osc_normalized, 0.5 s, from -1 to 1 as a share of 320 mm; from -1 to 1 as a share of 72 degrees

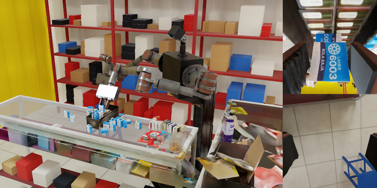R 460 -446 14, 25 2 -97, 62 -77 14, 72. L 563 78 99, 46 45 -76, -70 72 0, 39. Camera 896 1742 801, -32 -88 -34, -94 34 0

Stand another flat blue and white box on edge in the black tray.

[0.000, 0.000, 0.000, 0.000, 0.000, 0.000, -1.00, -0.003, -0.001, -0.065, 0.000, 0.000, 0.000, 0.04]
